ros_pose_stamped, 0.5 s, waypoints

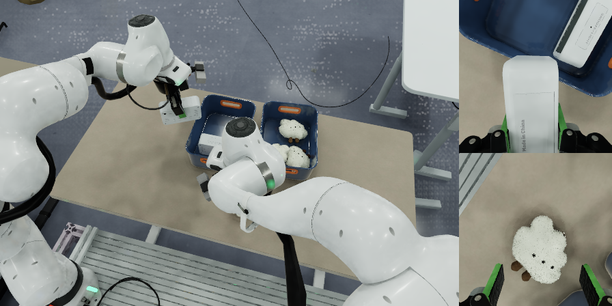R 360 -36 88, 0 0 -100, 75 66 0, 89. L 575 229 170, 8 -16 -98, -88 -48 0, 47. Camera -109 -130 1016, 54 15 -83, 27 -96 0
right_pose: {position: {x: 0.3598, y: -0.0363, z: 0.0882}, orientation: {x: 0.410, y: 0.912, z: 0.002, w: 0.001}}
right_gripper: {position: 0.0894}
left_pose: {position: {x: 0.5751, y: 0.2287, z: 0.1697}, orientation: {x: 0.855, y: -0.510, z: 0.077, w: 0.045}}
left_gripper: {position: 0.0471}

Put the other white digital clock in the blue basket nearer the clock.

right_pose: {position: {x: 0.3598, y: -0.0364, z: 0.0882}, orientation: {x: 0.410, y: 0.912, z: 0.002, w: 0.001}}
left_pose: {position: {x: 0.6398, y: 0.1054, z: 0.1594}, orientation: {x: 0.866, y: -0.493, z: 0.073, w: 0.043}}
left_gripper: {position: 0.0067}
